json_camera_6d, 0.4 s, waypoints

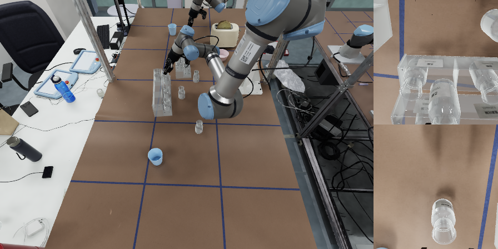R 10 -816 1632, -33 53 78, -4 82 -57, 55. L -143 -357 1280, -49 53 69, 8 81 -57, 39. Camera 1000, -1 -58 -82
{"right": {"position": [0.010, -0.816, 1.632], "rotation": [0.943, 0.218, 0.252, -0.036, 0.819, -0.573], "gripper": 0.055}, "left": {"position": [-0.143, -0.357, 1.280], "rotation": [0.869, 0.230, 0.439, 0.075, 0.815, -0.575], "gripper": 0.039}}

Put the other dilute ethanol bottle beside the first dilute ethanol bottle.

{"right": {"position": [0.006, -0.798, 1.665], "rotation": [0.943, 0.216, 0.253, -0.034, 0.819, -0.572], "gripper": 0.056}, "left": {"position": [-0.143, -0.328, 1.320], "rotation": [0.869, 0.229, 0.439, 0.076, 0.814, -0.576], "gripper": 0.000}}
